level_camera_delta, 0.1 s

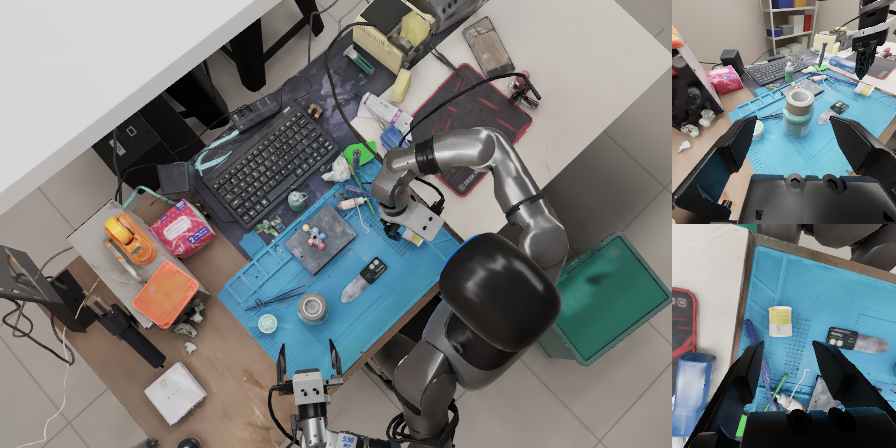R 144 1128 238, 30 93 -19, -56 1 -83, 53. L -48 1073 -1, -10 32 94, 99 1 10, 81. Camera 1201, 0 98 21, 100 0 0

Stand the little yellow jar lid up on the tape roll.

R500501504501500501499 L500500500500500500501
